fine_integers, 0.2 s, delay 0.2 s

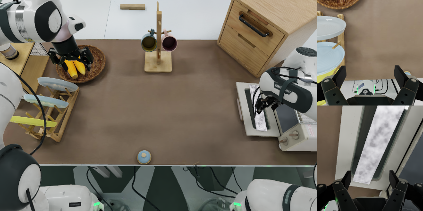R 398 -473 101, -13 -1 -99, 25 -97 -2, 76. L 477 352 304, -8 -4 -100, -2 -100 4, 88. Camera -42 42 949, 48 -1 -88, -1 -100 1
39818,-47325,10053,-31074,-3893,2068,7588,47730,35203,30352,30992,-342,-1282,8760

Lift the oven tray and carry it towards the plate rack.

38836,-47423,9731,-30478,1248,234,7585,47731,35200,30353,30992,-343,-1281,8760
